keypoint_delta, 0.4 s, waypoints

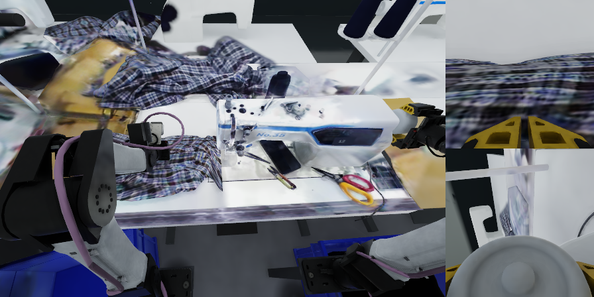R 584 421 410, -15 38 91, 2 93 -38, 77. L -223 576 399, -3 71 70, 100 0 4, 5. Camera 596, 2 82 57, 100 -3 0

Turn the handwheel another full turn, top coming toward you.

R500521492496398474500390560 L500500500495501500504501501
